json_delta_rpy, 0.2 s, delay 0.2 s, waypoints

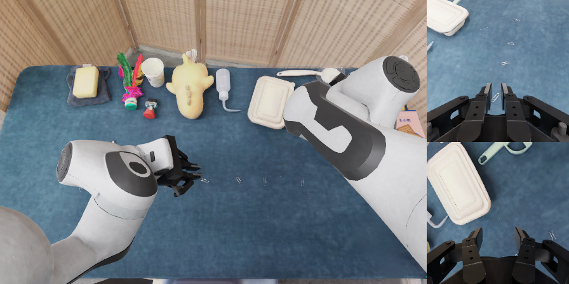R 560 -240 162, 14 17 -98, -59 -78 -22, 46. L 402 36 143, 22 -60 -77, -93 -36 2, 14. Camera 230 -29 833, 35 3 -93, 12 -99 1

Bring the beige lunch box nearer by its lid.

{"right": {"position": {"x": 70.2, "y": 1.9, "z": -41.6}, "rotation": {"roll": 3.4, "pitch": -1.7, "yaw": 13.8}, "grip": 0.48}, "left": {"position": {"x": 25.4, "y": -37.6, "z": -44.2}, "rotation": {"roll": -5.0, "pitch": -2.9, "yaw": 3.7}, "grip": 0.03}}
